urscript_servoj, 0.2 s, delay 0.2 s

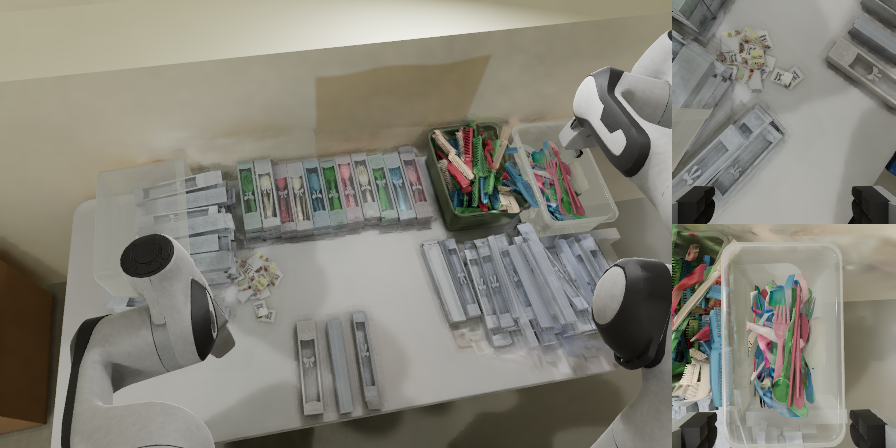R joints -18 32 1 -82 -1 114 19, 678 -513 280, 0 0 -100, 16 -99 0, 76. L joints 32 -38 -45 -167 -36 132 110, 317 269 213, 0 0 -100, -71 -70 0, 77. Camera 71 30 1062, 47 -1 -88, 3 -100 2
servoj([-0.3057, 0.5525, 0.0133, -1.4358, -0.0087, 1.9909, 0.3336]) # right
rq_move(8) # right
servoj([0.5579, -0.6713, -0.7896, -2.9087, -0.6324, 2.2953, 1.9179]) # left
rq_move(2) # left

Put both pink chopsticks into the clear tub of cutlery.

servoj([-0.3111, 0.5491, 0.0152, -1.4598, -0.0038, 2.0101, 0.3280]) # right
rq_move(0) # right
rq_move(0) # left
